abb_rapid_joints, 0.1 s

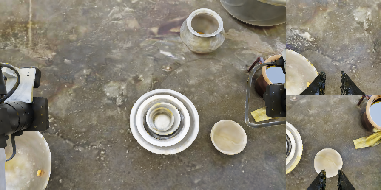R joints -14 77 100 -84 -7 -12, 274 -274 307, 49 0 -87, -1 -100 -1, 16. L joints 11 76 97 -84 8 10, 272 262 295, 46 -4 -89, -3 -100 3, 20. Camera 57 34 825, 42 -2 -91, -5 -100 0
T_ROB_R: MoveAbsJ [-14.1,76.7,99.5,-84.3,-6.7,-12.1], vmax, fine, tool0;
T_ROB_R: g_MoveTo 16.4;
T_ROB_L: MoveAbsJ [11.3,76.3,97.1,-84.2,7.8,10.4], vmax, fine, tool0;
T_ROB_L: g_MoveTo 20.0;

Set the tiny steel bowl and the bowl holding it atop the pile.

T_ROB_R: g_MoveTo 15.9;
T_ROB_L: MoveAbsJ [11.3,75.7,96.8,-84.1,7.2,10.4], vmax, fine, tool0;
T_ROB_L: g_MoveTo 20.4;
